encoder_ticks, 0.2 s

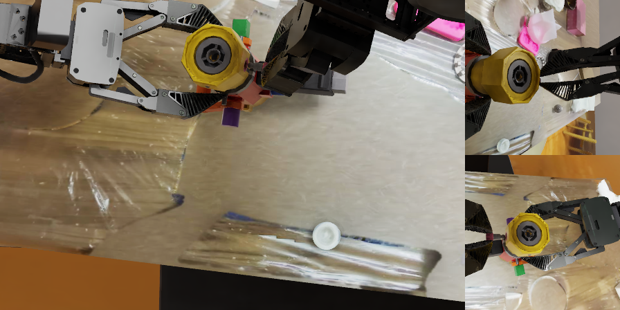R joints -96 -45 129 -116 -77 27 12, 297 -58 159, -12 52 -84, 95 -19 -25, 10. L joints -72 41 -133 -85 49 -28 -18, 307 4 106, -8 -86 -51, -100 9 0, 57. Camera 146 -210 901, 8 25 -96, 2 -97 -25
957,1532,3511,726,1173,2351,2179,10,1223,2509,533,1077,2607,1731,1843,57

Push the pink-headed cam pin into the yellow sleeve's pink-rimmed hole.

959,1543,3506,730,1167,2352,2174,0,1223,2509,533,1077,2607,1731,1843,16
